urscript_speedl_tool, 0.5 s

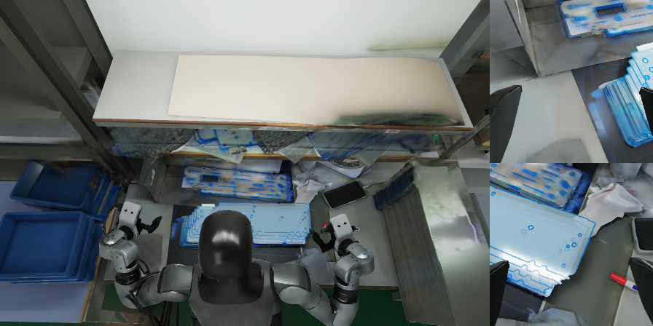R 263 896 277, -34 60 73, 92 4 39, 82. L -298 910 319, 31 59 75, 93 -3 -36, 82. Camera 1084, 1 87 49, 100 -2 0

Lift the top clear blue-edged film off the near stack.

speedl(in_tool([-0.006, 0.020, 0.027, 0.09, -0.01, 0.15]), a=5) # right
rq_move(16) # right
speedl(in_tool([0.035, 0.013, 0.028, -0.14, -0.01, 0.16]), a=5) # left
rq_move(0) # left
